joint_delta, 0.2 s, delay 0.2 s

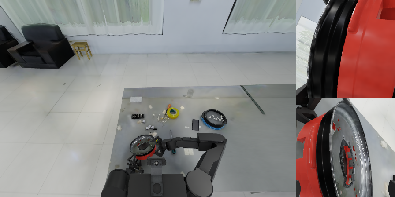R joints -71 40 97 -120 -21 20 16, 305 14 171, 9 82 -57, 70 36 62, 99. L joints -33 -17 -15 111 -59 24 13, 258 142 110, 90 -37 23, 5 -43 -90, 77. Camera -91 21 1158, 69 3 -72, 2 -100 -2

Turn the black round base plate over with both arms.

R675560488612817261153501 L500500500500500500500459
